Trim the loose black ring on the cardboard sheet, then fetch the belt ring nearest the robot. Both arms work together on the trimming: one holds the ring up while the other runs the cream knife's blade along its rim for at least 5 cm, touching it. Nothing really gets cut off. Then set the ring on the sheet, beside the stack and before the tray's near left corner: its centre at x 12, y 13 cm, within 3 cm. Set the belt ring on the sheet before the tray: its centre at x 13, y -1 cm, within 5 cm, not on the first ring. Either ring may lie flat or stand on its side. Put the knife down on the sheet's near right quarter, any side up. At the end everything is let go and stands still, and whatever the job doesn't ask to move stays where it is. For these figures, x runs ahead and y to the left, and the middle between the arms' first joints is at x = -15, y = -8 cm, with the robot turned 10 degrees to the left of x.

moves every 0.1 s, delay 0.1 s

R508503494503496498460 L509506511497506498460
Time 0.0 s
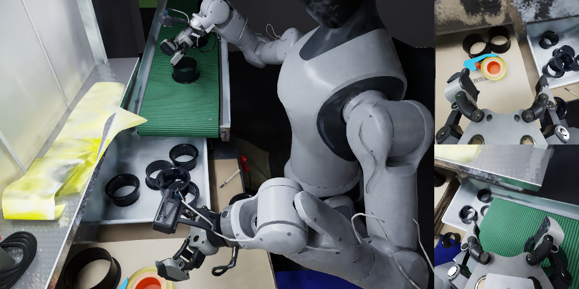C540 R451599490426560469463502593121e548610542 L473624323420557517517495598121e587634313

R515507489505492496460 L518512522494512496460
R512505491504494497460e509480511 L514509517495509497460e518483482
R512504491504494497460e511473513 L514509516495509496460e519477478
R516509491507492495460 L521515521493513494472
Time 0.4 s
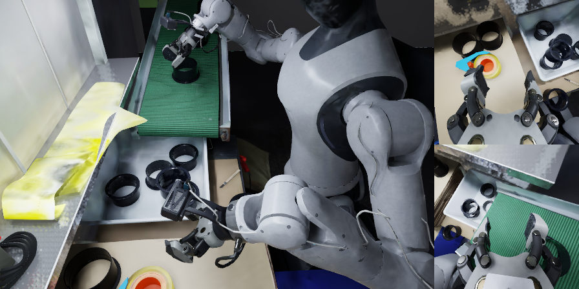C540 R457601486432565465454499589063e550605545 L479627331425562524531500595063e592630309

R512507493505494497473 L515511517495510496487
R512505492505494497488e509474509 L515510517495509497500e512481485
R516506488506492496500e512462511 L519513524493513496500e513475481
R512506495506495497500 L516512518494510496500
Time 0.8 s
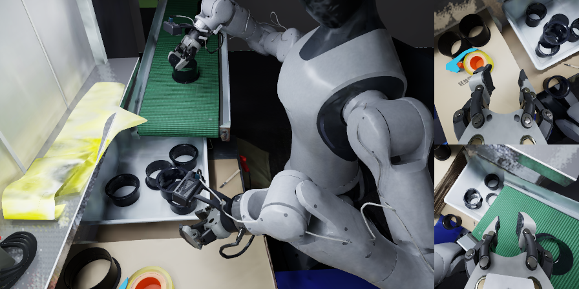C540 R463604481440571463444496583035e552597547 L486632339433568530547506588051e596624304

R512506494505494497500 L515511518495510496500
R516507488506491496500e497489500 L520513523494513495500e503479487
R511504492505494497500e496493500 L515510518496510496500e504478486
R511501491504494498500 L516511517495510496500
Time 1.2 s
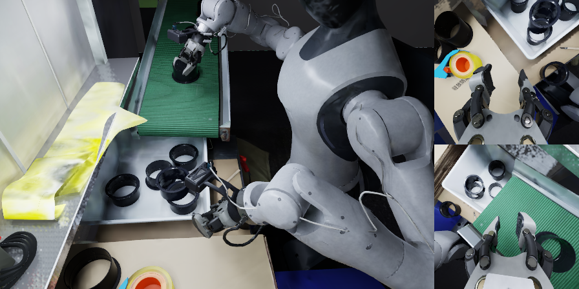C540 R468607478448577463437494577035e552591548 L492636347442573535559509580051e597617299

R516504489505492497500 L520514523493513495500
R512504489503494498500 L515510518495510496500
R511504489503493497500 L514509518495510497500e495479488
R515506488505491496500 L519512522493513496500e491474486
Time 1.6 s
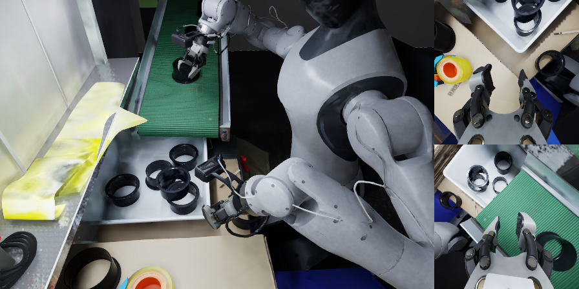C540 R473609475455582464429492570035e549593547 L498640354451579537571512570051e596612296

R511503488503494498500e492496498 L516510517495510496500
R512503489504494497500e495487500 L515509518495510497500
R516505489506492496500 L519512523493513496500
R511503492504493498500 L515509518495510497500e486487494
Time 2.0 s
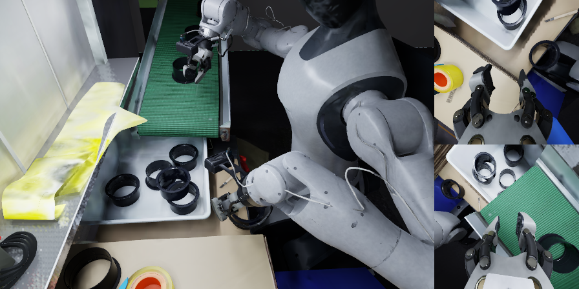C540 R479611470464586464422493562035e545591546 L506645363462585537582512556051e591606293

R511503492504493498500 L513508517496510497500e485492496
R515506489506492496500 L519512521494513496500
R511503492505494498500 L515509519496510497500
R510501492504494499500 L514509520496510497500
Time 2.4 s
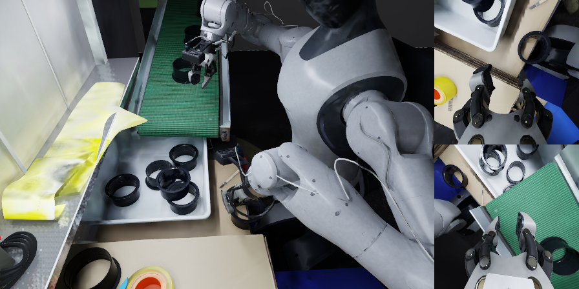C540 R484613466471590467416493553035e543586546 L513649370472589536590511542051e584607293

R515504490505493497500 L517514522494512497500e475510506
R513504491504493497500 L515511522496510498500e477502503
R511503491504493498500 L516513518496509498500
R513505490505493497500 L519517521495510498500
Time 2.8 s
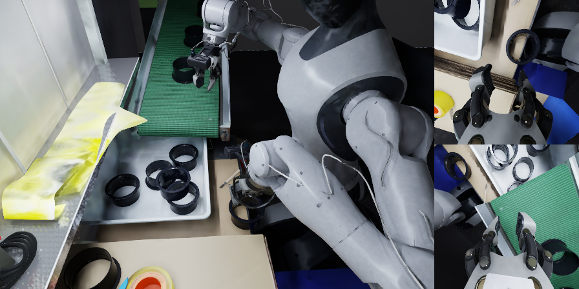C540 R489615463478593470411494545035e540581544 L519655377482593532596509528051e576611295

R513504490505493497500 L521518523496511497500
R512504491504493497500 L520520522497509498500e483506507
R513505491504493497500 L519523519497508498500e484502505
R513505491505493497500 L518523516496508498500
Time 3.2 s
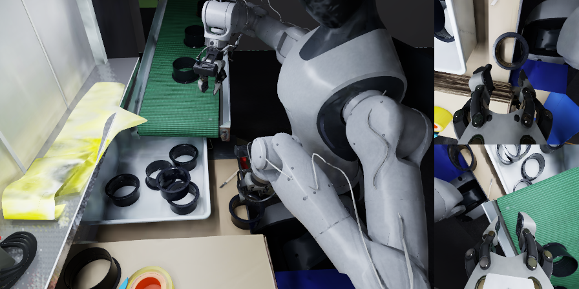C540 R494617459486595474407496536035e537577542 L527664385489595529599507515051e571617299

R508503494503495498500 L512515511498505498500
R506502495502497499500 L510513509499503498500e490498501
R507502495502497498500 L508514507498503499500e488494500
R507503495503496498500e497487496 L508513505498503499500
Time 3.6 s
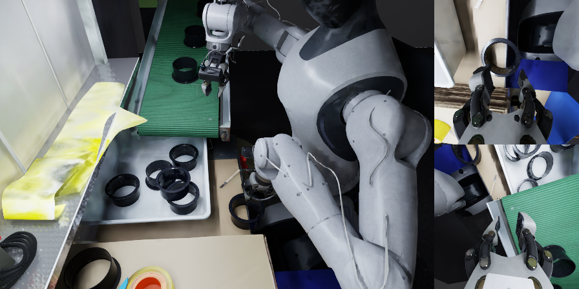C540 R497619456490597476405498530035e534573541 L531670389493596527600505508051e567618301

R505502496502497499500e499486496 L506511506499502499500
R503501498501498499500 L505509505
R503501498 L505508504499501499500e489491498
R503501498501499500500 L505506503e486488497
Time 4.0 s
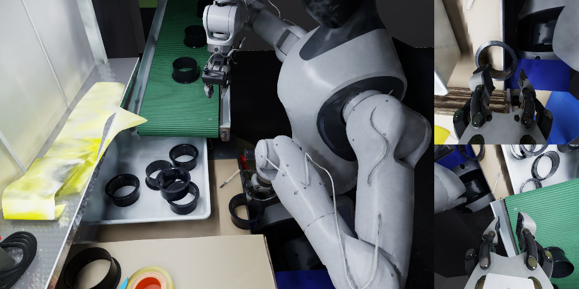C540 R499619455493597478404499527035e533569539 L534673392495596526600504507051e565618302

R503501498501498500500e501488497 L502505500499502500500
R503501498501498499500e501486497 L502505501
R502500499 L502506502499501500500
R501500499501499500500 L503505503e489493500
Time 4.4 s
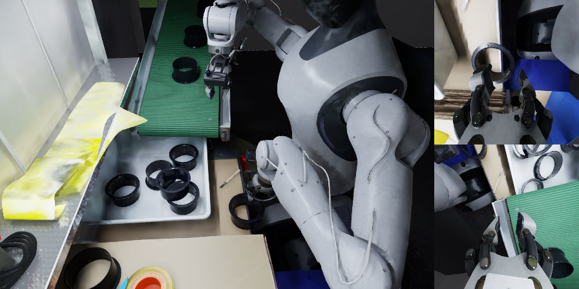C540 R500620455494598479403499525035e533567539 L534675392495597525600504504051e561616302

L502503501e490491498
Re501494499 L499501498
Re501494499
hold
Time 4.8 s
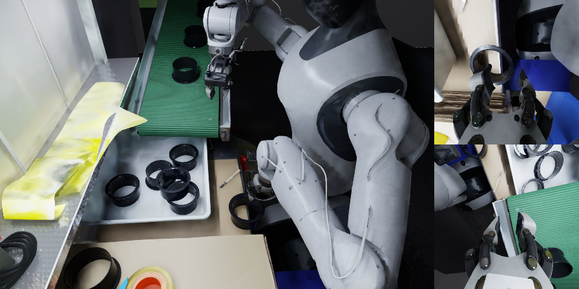C540 R500620455494598480403499524035e533565538 L535676393495597525600504504051e559615302

hold
hold
L501513497
L502523495
L506525493
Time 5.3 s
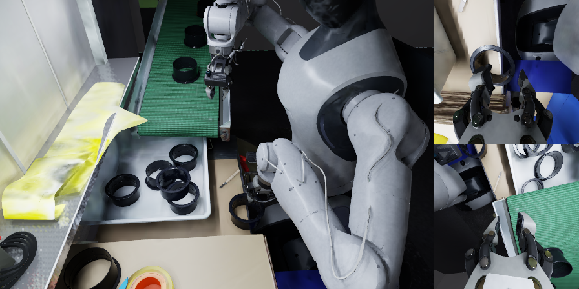C540 R500620455494598480403499524035e534565538 L535680392494597525600505504051e560615302

L505516495
L504513498e498498500
L502513500e495499501
L500511499
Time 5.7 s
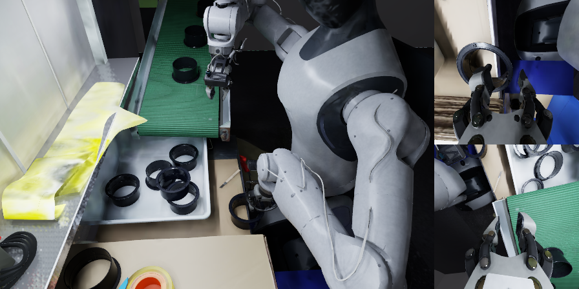C540 R500620455494598480403499524035e534565538 L536687391495597525600504504051e562615301

L500509500
L501507501
L502507501
L502506501
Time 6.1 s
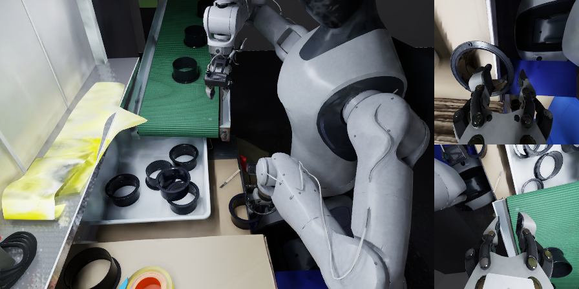C540 R500620454494598480403499524035e534565538 L535690391495597525600504505051e562615301

L501506501
L501506502
L502504501500501500460
L502501501500501499460
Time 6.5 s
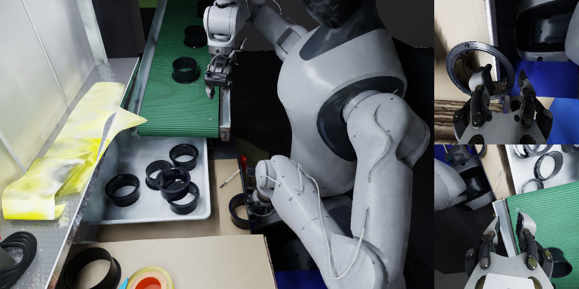C540 R500620454494598480403499524035e534565538 L535692391495597525600504504038e562616302

L502500501500501499462
L500500501500500500481
L500500501500500500482
L500500501500500500482
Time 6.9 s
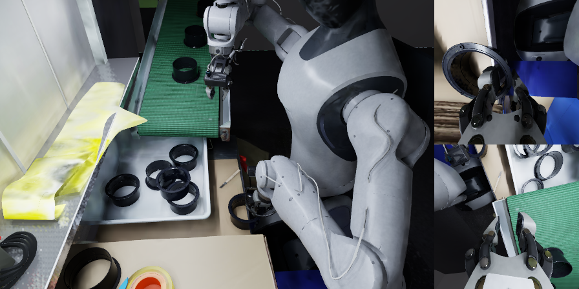C540 R500620454494598480403499524035e534565538 L536692391496597525600504504019e561616302

L500500501500500500482
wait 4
L492487500
L484475500
L477468502
Re504489499 L480467497500504503490
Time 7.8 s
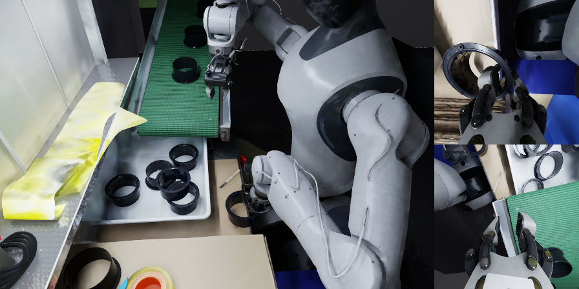C540 R500620454494598480403499524035e534564538 L532684391497597524600502505019e559613301

Re505487498 L483466492501507503490
L485467489501507503490
R506506487503502500507 L487468485500508504490
R512514476507503499507 L490468482500511504490e504469485
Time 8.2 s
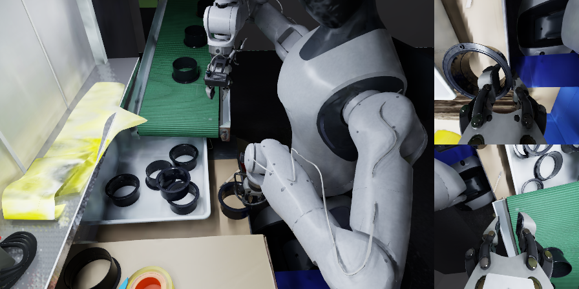C540 R500620453493598481404499527037e532560535 L527671387497597526600505493019e558606298

R516517472509500499505 L491470481500511504490e508468485
R515518473509500499500e479463458 L490474481500510505490
R515520474509501499500e481464454 L490476484502510506490
R511520479510502501500 L490478485502510506490
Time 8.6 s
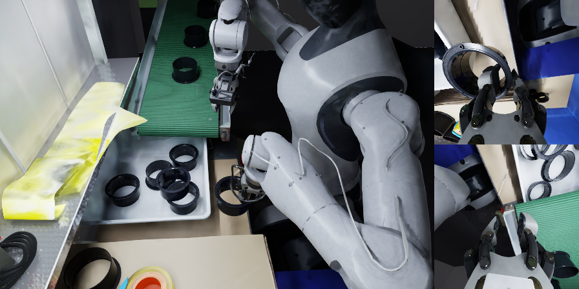C540 R507627440495600492404498529042e522551521 L523661380495596528596512476019e562596293

R509525484509502501500 L489482487502509507490
R508531488508502500500 L487486489503509507490
R508533491507502499500 L489489490503509507490
R505535498506502500500 L488492491504507507490
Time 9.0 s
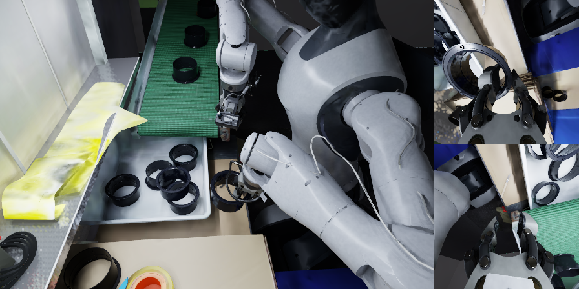C540 R511638433496600501405496531042e514548506 L519654376490594533590522463019e569591290

R502537503506502500500 L488495492505507507490
R501537506506501500500 L487496492504507507490
R499537508505501501500 L488497493504507507490
R498538511504502501500 L488498494505507507490e510489497
